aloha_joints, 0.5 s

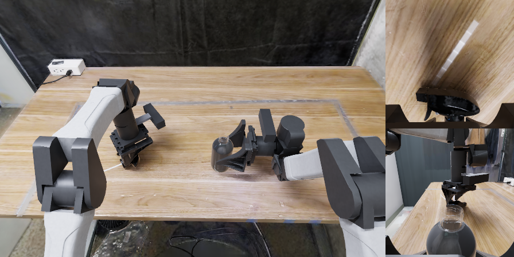R joints 4 135 73 62 -84 0, 453 -47 73, 3 100 0, 100 -3 0, 56. L joints -4 147 137 -79 2 52, 471 249 34, 2 -3 -100, -83 -56 0, 45. Camera 34 19 634, 68 2 -73, 1 -100 -2
[-0.063, 2.567, 2.392, -1.380, 0.028, 0.915, 0.61, 0.077, 2.355, 1.272, 1.083, -1.464, 0.000, 0.76]

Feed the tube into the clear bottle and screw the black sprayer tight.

[-0.063, 2.569, 2.363, -1.378, 0.021, 0.915, 0.62, 0.089, 2.391, 1.251, 1.145, -1.441, -0.004, 0.21]
